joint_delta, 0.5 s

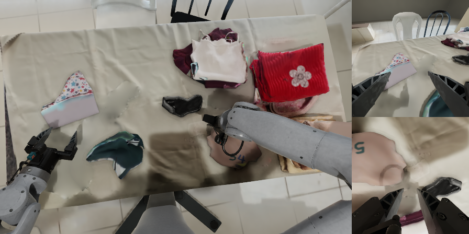R joints 36 -41 -72 -115 -7 -10 35, 331 -240 107, 7 8 -99, 41 90 11, 29. L joints 162 -29 -131 -132 -64 19 6, 352 305 180, 78 -20 -59, -25 -97 0, 83. Camera 284 -33 901, 11 -7 -99, -11 -99 6

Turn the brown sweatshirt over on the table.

R462469495437515588535501
